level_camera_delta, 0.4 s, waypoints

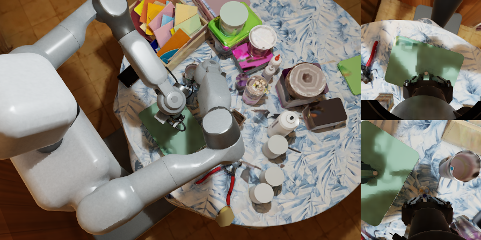R 98 1363 467, 1 100 0, 40 0 91, 13. L -29 1316 369, 0 100 0, -78 0 62, 19. Camera 1393, 0 96 27, 100 0 0

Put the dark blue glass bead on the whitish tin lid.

R497508500500501501515 L499509500500501500488
